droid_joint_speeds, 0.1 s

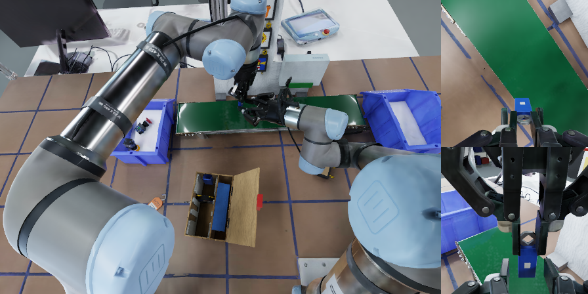R joints 85 -63 120 -199 -37 -33, 621 -78 212, 53 75 -38, 82 -58 0, 40. L joints -116 -128 -53 -89 91 -79, 626 -71 249, 0 0 -100, 82 -58 0, 18. Camera 183 -26 814, 41 5 -91, -1 -100 -6

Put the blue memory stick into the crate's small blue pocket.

[-0.18, -0.24, 0.21, 0.19, 0.14, -0.19, 0.49, 0.00, 0.01, 0.01, -0.01, 0.01, 0.00, 0.93]
